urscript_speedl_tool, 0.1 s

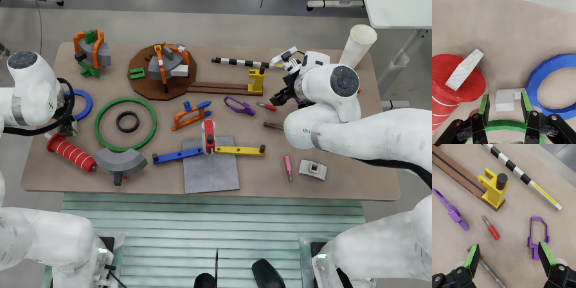R 230 902 630, -18 83 53, 79 -20 58, 82. L -462 1006 548, -1 100 0, -22 -1 98, 52. Camera 1036, 1 90 44, 100 -1 0

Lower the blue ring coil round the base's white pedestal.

speedl(in_tool([0.000, 0.000, 0.000, 0.00, 0.00, 0.00]), a=5) # right
rq_move(1) # right
speedl(in_tool([0.000, 0.000, 0.000, 0.00, 0.00, 0.00]), a=5) # left
rq_move(216) # left
